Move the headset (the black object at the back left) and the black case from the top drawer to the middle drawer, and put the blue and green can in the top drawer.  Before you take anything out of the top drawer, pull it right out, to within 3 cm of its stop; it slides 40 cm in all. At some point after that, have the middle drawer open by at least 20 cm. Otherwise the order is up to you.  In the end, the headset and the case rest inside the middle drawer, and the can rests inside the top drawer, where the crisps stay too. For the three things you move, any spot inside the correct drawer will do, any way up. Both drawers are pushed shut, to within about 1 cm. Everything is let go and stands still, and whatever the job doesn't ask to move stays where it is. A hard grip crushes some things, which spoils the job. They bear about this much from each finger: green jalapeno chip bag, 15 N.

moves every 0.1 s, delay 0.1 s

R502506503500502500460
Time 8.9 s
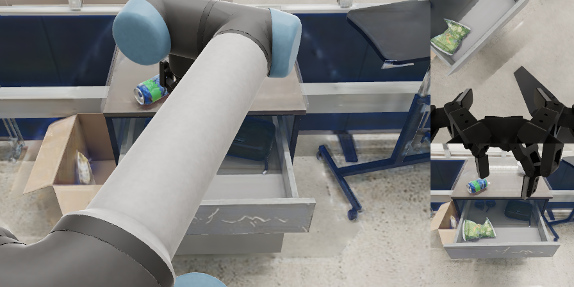C544 R491633406501600502576501435085

R504511505500503500460
R510528512500508500460
R514540517499511501475
R520557525499516501491
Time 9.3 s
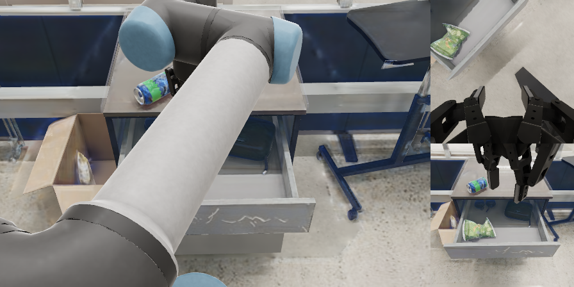C544 R494641410502600503571501429043

R523564528499517501500
R525571530499519501500
R525572530498519501500
R525572530498520501500
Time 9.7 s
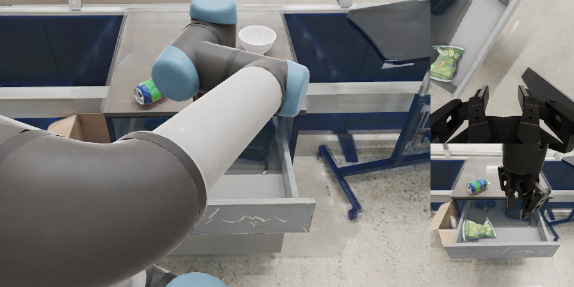C544 R503664421501600502553501415042

R525572530499520501500
R525571529499520501500
R525572529499520501500
R524571529498519501500
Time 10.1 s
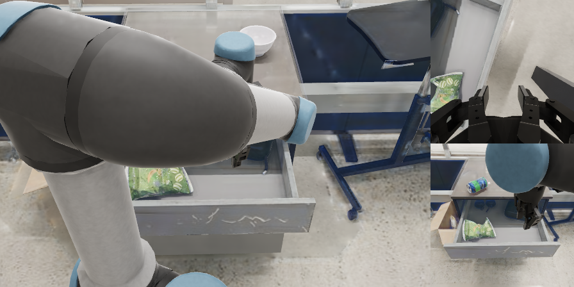C544 R513689433501600501530501405042

R525570530499519501500
R522562526499517501500
R519554523499515501500
R512537515499510501500
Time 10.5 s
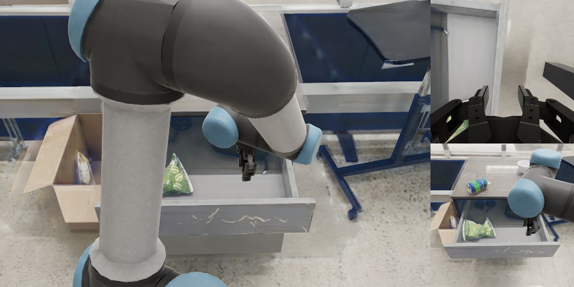C544 R521712443500600501509500400042

R508526510499507500500
R503512503500503500500
R502506500
R500501498
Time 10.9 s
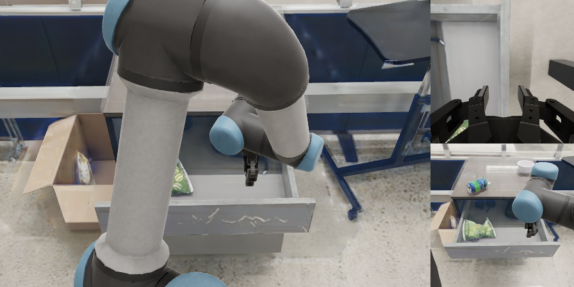C544 R523718446500600501503501400042

R500501498
R499501498
R499501498
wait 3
R499506500
R499511500
R498526499
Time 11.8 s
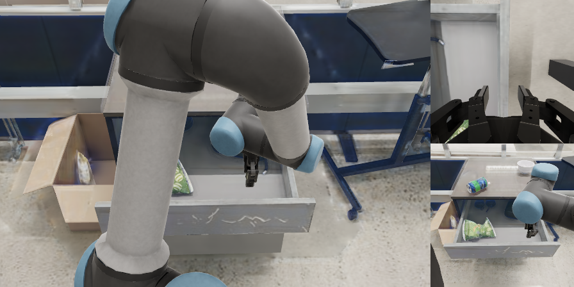C544 R523720446500600500503500400042

R497537498
R496551498499501500500
R495556499
R496551499
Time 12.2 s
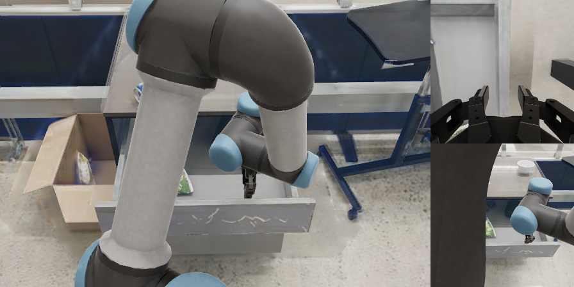C544 R522735445500600500502500400042

R497543499
R499529499
R499522500
R500511500
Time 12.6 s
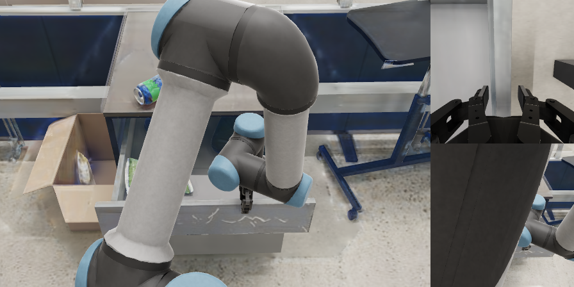C544 R521747445500600500502500400042

R500505501
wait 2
R500501498
R500501496
R500501493
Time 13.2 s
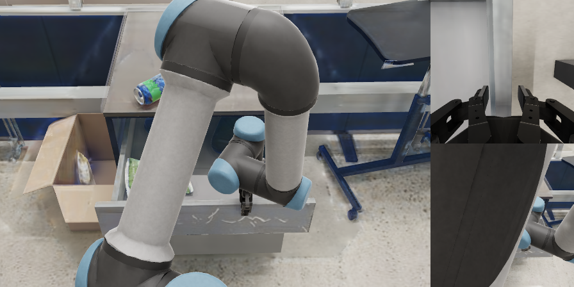C544 R521749444500600500502500400042

R501501492
R501500486
R501500481
R501499469
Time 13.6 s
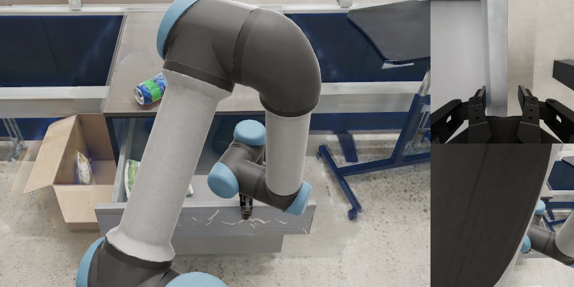C544 R521749440500600500502500400042

R502499461
R502499452
R502499451
R502499452
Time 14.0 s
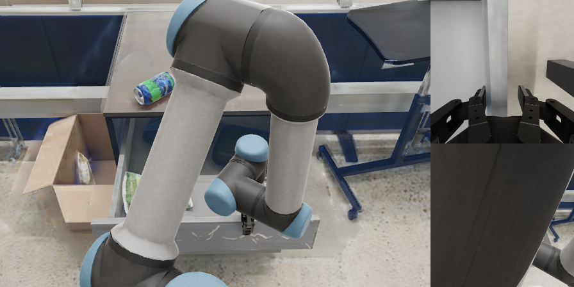C544 R522749424500600500502500400042

R502499455
R501499465
R501500472
R501500482
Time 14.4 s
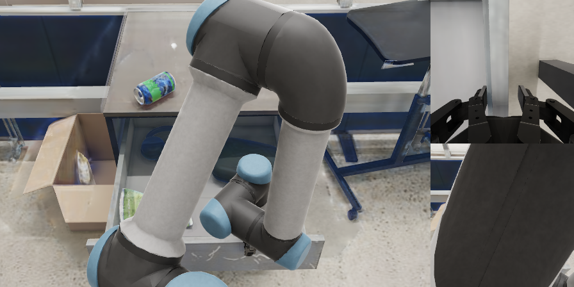C544 R522749411500600500502500400042

R501501485
R500500492
R500501495
hold
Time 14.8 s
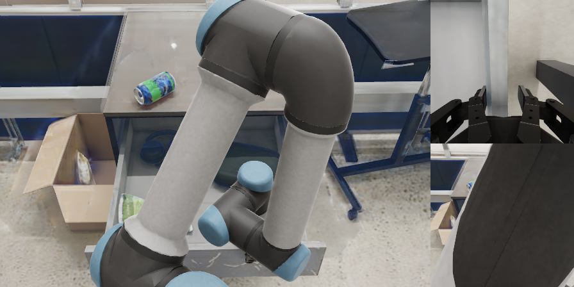C544 R522749408500600500502500400042

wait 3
R500493500
R500486500
R499466503
R499452505
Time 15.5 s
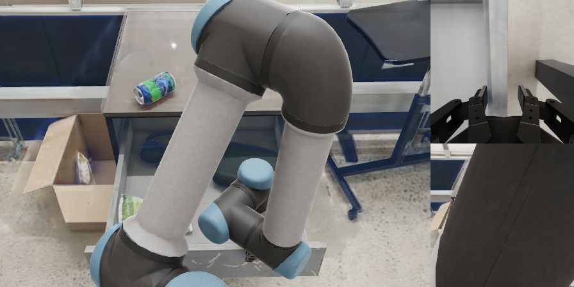C544 R522744407500600499502499400042

R492443522501509500500
R486446535501519500500
R477449554501529500500
R473451560500532500500
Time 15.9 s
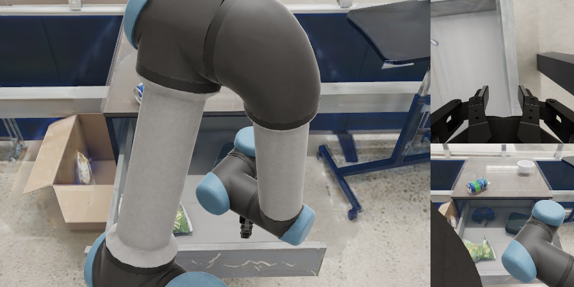C544 R518725418499600499483499401042

R470453566500534500500
R471453566501534499500
R471453566501534499500
R471453566501534499500
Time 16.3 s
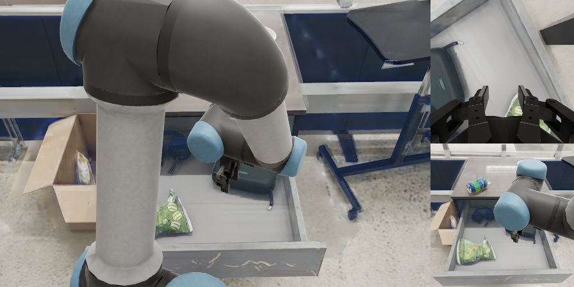C544 R507708441500600499443499418042

R470453566501534500500
R470453566501534500500
R469456565500534500500
R468457565500534500500
